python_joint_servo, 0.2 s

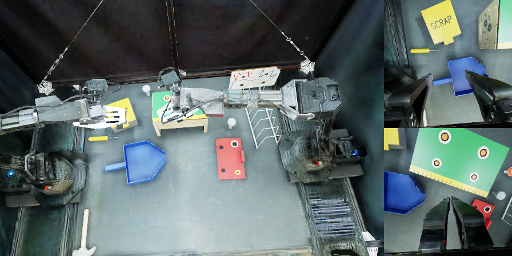R joints -9 17 -14 -17 78 63, 128 -6 200, 30 10 -95, 36 -93 2, 0. L joints 11 -21 28 19 79 -82, 111 232 209, 32 0 -95, -2 -100 -1, 58. Camera -287 -20 983, 42 -2 -91, -9 -100 -2
right.servo_j([-0.159, 0.305, -0.250, -0.292, 1.360, 1.102])
right.gripper.move(0.000)
left.servo_j([0.193, -0.362, 0.494, 0.328, 1.381, -1.425])
left.gripper.move(0.058)

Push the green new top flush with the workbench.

right.servo_j([-0.191, 0.227, -0.164, -0.246, 1.283, 0.886])
left.gripper.move(0.059)
